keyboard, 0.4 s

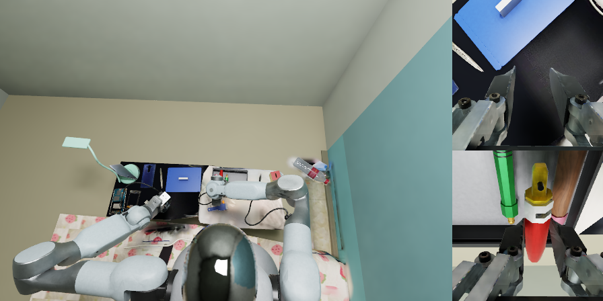R -44 1301 415, 3 91 42, -100 0 8, 22. L -327 1250 299, 18 86 48, 73 21 -65, 31. Camera 1376, -1 90 43, 100 1 0

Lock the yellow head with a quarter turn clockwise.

R> a1 x22 L> a55 f25 s13 i1 q40 l5
